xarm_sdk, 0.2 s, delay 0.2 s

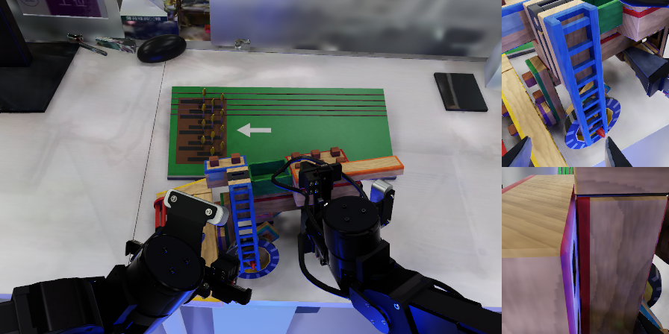R 365 -84 134, 87 29 -39, -37 -14 -92, 79. L 247 39 153, 72 -39 -57, -38 -91 16, 48. Camera -1 -2 701, 57 1 -82, 8 -100 4
right.set_servo_cartesian([364.7, -83.8, 133.6, -113.0, -1.2, -71.4])
right.set_gripper_position(768)
left.set_servo_cartesian([247.0, 39.0, 153.2, 164.5, -53.9, -9.7])
left.set_gripper_position(467)

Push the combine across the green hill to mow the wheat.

right.set_servo_cartesian([373.5, -79.1, 177.8, -105.0, 2.2, -72.2])
right.set_gripper_position(377)
left.set_servo_cartesian([247.0, 39.9, 153.1, 164.7, -53.9, -9.7])
left.set_gripper_position(477)
